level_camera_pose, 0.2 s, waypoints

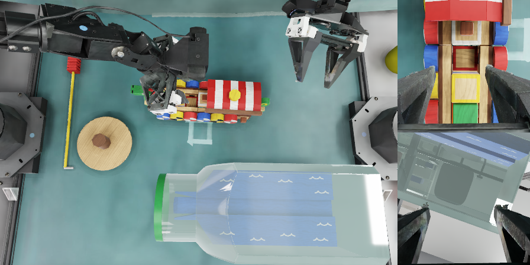R 229 486 213, -19 44 -88, 93 36 -2, 60. L -28 565 216, 46 89 -3, -4 -1 -100, 46. Camera 667, 1 98 21, 100 -1 0
R557622303481544412593536498060 L493641304546589497496499400046

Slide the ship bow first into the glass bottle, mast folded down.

L496641303549587497494500400046
